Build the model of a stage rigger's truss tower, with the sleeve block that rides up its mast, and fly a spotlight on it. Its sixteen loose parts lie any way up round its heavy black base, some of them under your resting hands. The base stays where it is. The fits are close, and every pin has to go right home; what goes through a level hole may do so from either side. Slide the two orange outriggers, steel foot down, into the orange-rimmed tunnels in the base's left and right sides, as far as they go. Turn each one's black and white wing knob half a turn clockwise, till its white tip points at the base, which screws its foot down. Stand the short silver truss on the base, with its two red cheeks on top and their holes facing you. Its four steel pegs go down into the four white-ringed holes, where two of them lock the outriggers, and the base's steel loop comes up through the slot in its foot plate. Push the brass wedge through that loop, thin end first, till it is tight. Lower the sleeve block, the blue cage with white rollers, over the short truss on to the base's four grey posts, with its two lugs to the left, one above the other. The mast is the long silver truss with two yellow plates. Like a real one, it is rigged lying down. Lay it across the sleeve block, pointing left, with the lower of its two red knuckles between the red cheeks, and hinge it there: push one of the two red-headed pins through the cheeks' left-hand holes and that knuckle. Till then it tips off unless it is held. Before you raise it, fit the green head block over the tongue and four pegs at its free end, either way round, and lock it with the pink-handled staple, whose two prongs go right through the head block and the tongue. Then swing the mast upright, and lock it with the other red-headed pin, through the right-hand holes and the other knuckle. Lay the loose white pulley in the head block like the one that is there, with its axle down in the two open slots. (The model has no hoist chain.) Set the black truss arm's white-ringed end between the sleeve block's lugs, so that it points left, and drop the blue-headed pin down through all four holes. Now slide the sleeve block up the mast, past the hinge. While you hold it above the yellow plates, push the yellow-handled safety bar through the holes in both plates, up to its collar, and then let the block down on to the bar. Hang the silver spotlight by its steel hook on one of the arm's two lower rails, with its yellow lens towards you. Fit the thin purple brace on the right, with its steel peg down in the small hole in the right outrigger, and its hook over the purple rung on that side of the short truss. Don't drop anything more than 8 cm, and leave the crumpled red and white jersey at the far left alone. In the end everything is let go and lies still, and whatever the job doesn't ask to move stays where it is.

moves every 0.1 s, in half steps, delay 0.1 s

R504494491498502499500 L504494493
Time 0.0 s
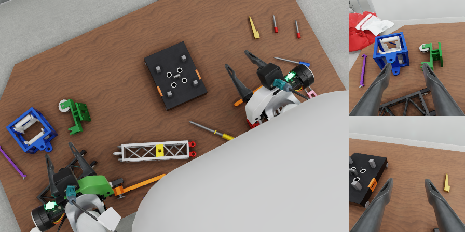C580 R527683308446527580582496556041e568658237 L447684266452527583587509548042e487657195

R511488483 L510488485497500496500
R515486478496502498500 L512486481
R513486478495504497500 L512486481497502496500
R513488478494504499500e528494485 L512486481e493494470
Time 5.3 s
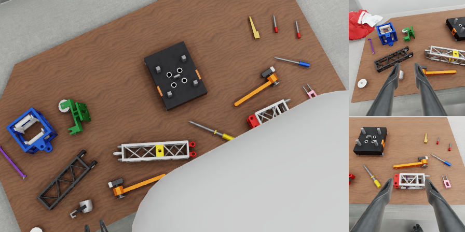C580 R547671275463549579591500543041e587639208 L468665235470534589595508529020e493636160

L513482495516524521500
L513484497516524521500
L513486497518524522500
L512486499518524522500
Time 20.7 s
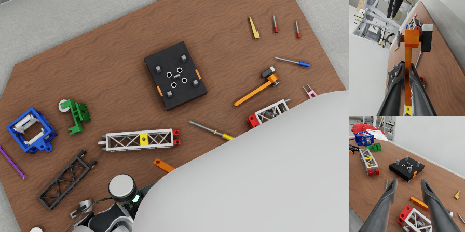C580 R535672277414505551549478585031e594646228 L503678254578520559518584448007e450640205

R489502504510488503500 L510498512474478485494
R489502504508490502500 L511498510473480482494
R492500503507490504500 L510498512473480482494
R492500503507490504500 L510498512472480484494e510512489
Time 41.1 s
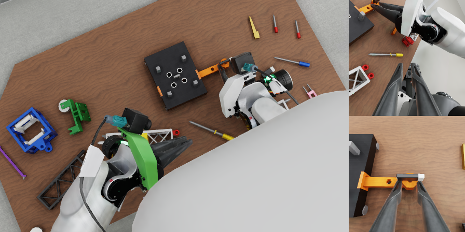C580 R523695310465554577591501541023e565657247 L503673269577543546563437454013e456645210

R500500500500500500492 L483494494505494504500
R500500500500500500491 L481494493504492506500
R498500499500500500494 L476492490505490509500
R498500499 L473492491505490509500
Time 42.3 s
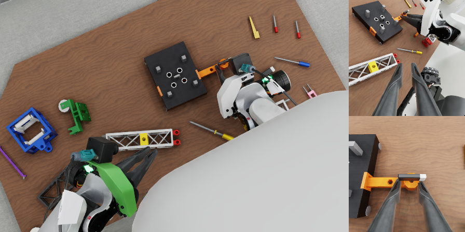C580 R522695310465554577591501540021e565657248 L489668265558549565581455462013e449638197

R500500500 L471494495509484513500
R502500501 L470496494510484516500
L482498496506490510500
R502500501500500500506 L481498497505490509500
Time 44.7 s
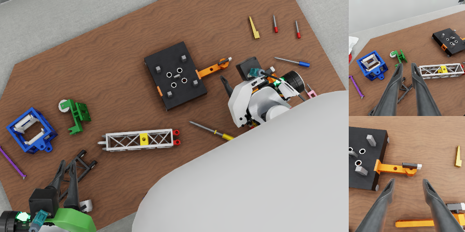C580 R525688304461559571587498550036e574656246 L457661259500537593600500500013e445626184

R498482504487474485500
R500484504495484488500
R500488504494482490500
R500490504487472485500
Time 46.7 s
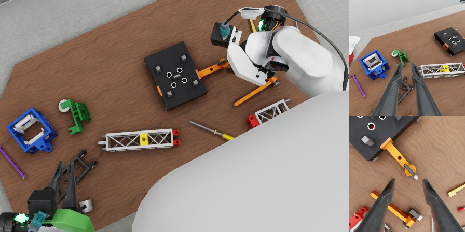C580 R524687308460590515529497596036e573647270 L457662259500537593600501500013e445626183

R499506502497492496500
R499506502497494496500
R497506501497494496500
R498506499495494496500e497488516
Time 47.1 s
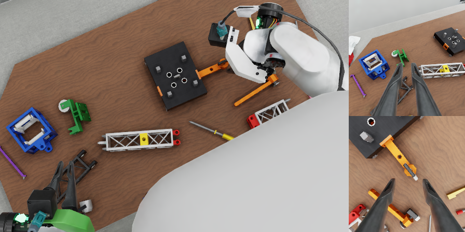C580 R524688308462592511524498597036e572646271 L457662259500537593600501500013e445626183

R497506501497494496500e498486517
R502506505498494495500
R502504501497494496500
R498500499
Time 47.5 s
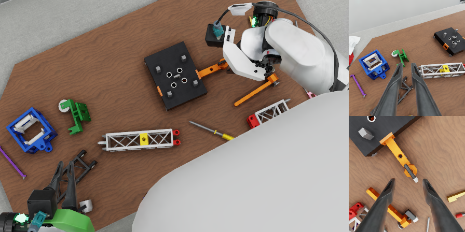C580 R524689309464593507520500598036e571644273 L457662259500537593600501500013e445626183

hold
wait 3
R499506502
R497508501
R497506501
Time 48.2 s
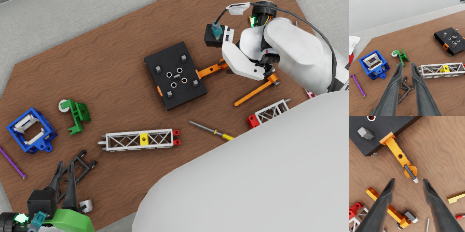C580 R523690309464593506519501598036e570644274 L457662259500537593600501500013e445626183

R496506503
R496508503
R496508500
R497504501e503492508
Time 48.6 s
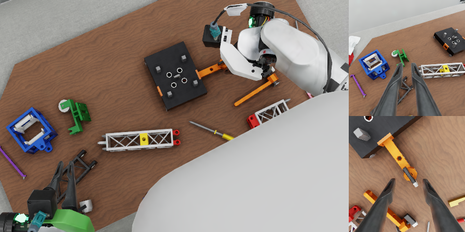C580 R523692309464593506519501598036e569644274 L457662259500537593600501500013e445626183

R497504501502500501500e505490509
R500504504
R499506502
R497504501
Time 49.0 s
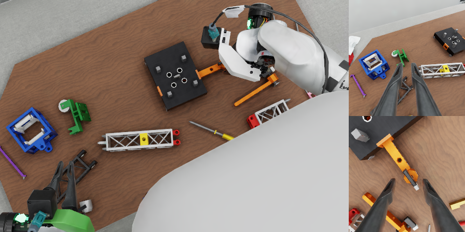C580 R522693309464593507519500598036e569643275 L457662259500537593600501500013e445626183

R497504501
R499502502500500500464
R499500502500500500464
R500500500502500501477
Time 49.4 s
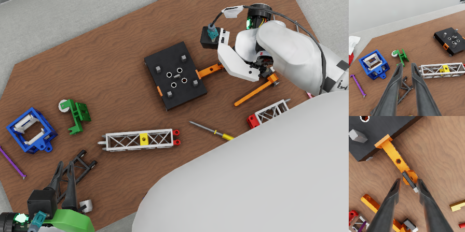C580 R522693309464593507519500598013e568643275 L457662259500537593600501500013e445626183

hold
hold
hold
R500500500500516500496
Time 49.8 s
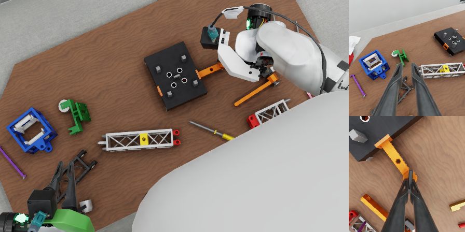C580 R522693309464593507519499598004e568643275 L457662259500537593600501500013e445626183

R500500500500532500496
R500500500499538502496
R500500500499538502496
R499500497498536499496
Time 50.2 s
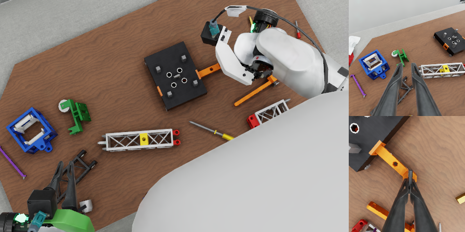C580 R522693309466593515541500591004e569645273 L457662259500537593600501500013e445626183

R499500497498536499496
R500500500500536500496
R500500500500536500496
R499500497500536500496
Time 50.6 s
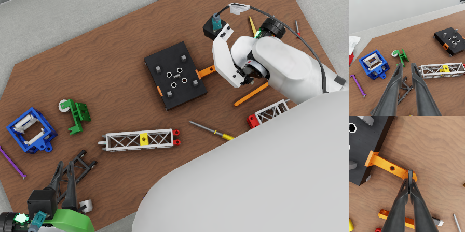C580 R522693310472593523564500577004e568647270 L457662259500537593600501500013e445626183

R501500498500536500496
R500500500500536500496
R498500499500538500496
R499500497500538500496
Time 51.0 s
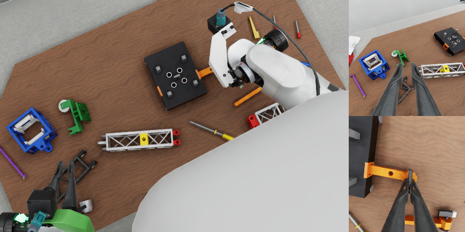C580 R522693310480593531583500556004e566649268 L457662259500537593600501500013e445626183

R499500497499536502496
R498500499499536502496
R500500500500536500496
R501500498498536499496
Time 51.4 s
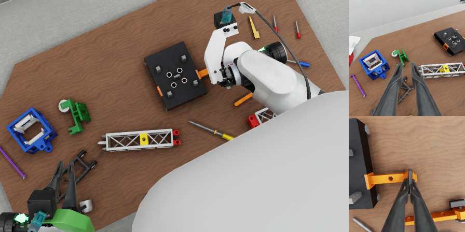C580 R522693310488593535595500531004e563650266 L457662259500537593600501500013e445626183

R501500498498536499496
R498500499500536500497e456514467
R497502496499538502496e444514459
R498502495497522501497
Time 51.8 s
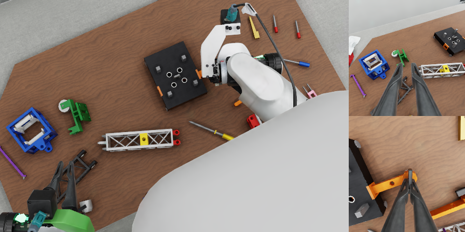C580 R522693310499593537600499504004e557652262 L457662259500537593600501500013e445626183

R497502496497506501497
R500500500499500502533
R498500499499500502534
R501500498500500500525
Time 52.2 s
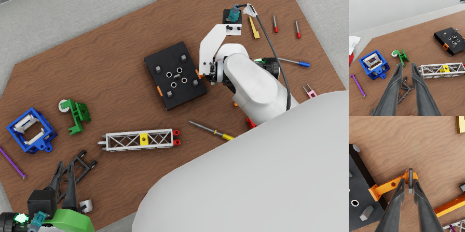C580 R522693310500593536600501498021e553653260 L457662259500537593600501500013e445626183

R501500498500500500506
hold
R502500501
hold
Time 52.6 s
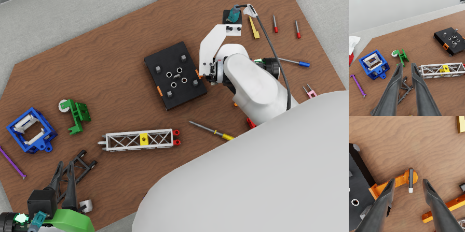C580 R522693310500593536600501498036e554653260 L457662259500537593600501500013e445626183

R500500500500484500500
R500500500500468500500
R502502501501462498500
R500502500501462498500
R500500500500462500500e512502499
